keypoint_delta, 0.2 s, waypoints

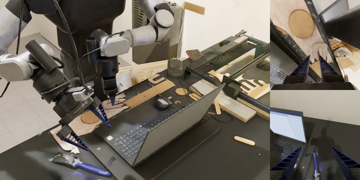R -107 603 580, 70 60 -39, -50 2 -86, 103. L -99 769 942, 0 100 0, -23 0 97, 34. Camera 809, 0 60 80, 100 0 0

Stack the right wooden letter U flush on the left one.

L500504501501500497499501506
